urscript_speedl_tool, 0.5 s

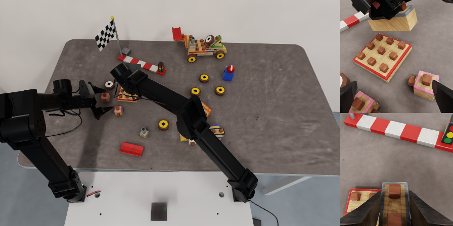R -151 753 630, -3 69 72, 99 10 -5, 31. L -275 762 530, 71 52 47, 46 16 -87, 88. Camera 836, 1 86 52, 100 -1 0

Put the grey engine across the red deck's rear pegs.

speedl(in_tool([-0.008, -0.016, 0.008, -0.16, 0.33, -0.07]), a=5) # right
rq_move(255) # right
speedl(in_tool([-0.015, -0.047, -0.017, -0.05, 0.29, -0.23]), a=5) # left
rq_move(0) # left
